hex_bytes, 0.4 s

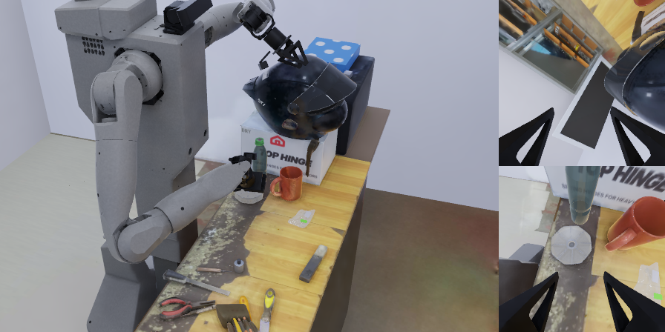R 6 1216 1638, 16 80 57, 98 -5 -21, 74. L 168 773 1718, 74 62 -26, -11 49 87, 89. Camera 1308, 0 56 83, 100 0 0

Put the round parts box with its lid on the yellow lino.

7937018AD6B68F59C8055800800800800800800047
